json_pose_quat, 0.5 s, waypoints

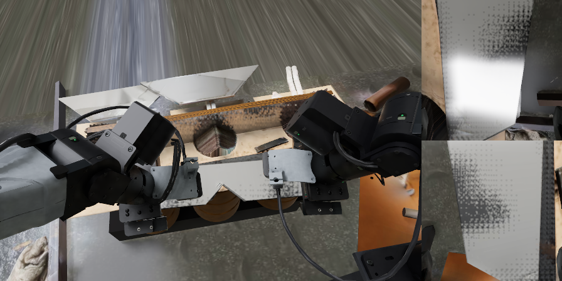R 180 -141 63, 29 12 -95, 95 -13 27, 98. L 201 144 64, 30 -12 -95, -95 1 -30, 98. Camera -16 59 532, 55 -7 -83, -16 -99 -2
{"right": {"position": [0.180, -0.141, 0.063], "rotation": [0.052, 0.738, 0.657, 0.149], "gripper": 0.098}, "left": {"position": [0.201, 0.144, 0.064], "rotation": [0.067, -0.689, 0.706, -0.148], "gripper": 0.098}}

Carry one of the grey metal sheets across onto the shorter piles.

{"right": {"position": [0.190, -0.138, 0.047], "rotation": [0.050, 0.721, 0.681, 0.119]}, "left": {"position": [0.210, 0.138, 0.049], "rotation": [0.056, -0.668, 0.732, -0.119]}}
